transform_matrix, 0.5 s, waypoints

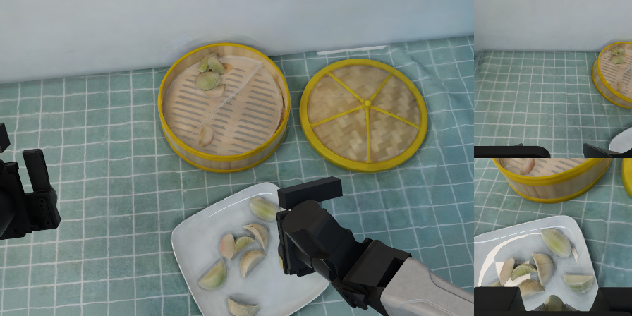R 266 -73 71, 56 26 -79, 18 -96 -20, 22. L 338 294 268, 73 -2 -68, -1 -100 2, 73. Camera 85 40 910, 40 -5 -92, -14 -99 0
right matrix: 0.812 0.179 0.555 0.266 0.032 -0.964 0.264 -0.073 0.582 -0.196 -0.789 0.071; gripper: 0.022
left matrix: 0.683 -0.008 0.731 0.338 0.007 -1.000 -0.018 0.294 0.731 0.018 -0.683 0.268; gripper: 0.073

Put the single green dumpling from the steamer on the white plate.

right matrix: 0.830 0.163 0.533 0.254 0.032 -0.969 0.246 -0.079 0.556 -0.187 -0.810 0.034; gripper: 0.017
left matrix: 0.684 -0.009 0.730 0.338 0.007 -1.000 -0.018 0.294 0.730 0.018 -0.683 0.268
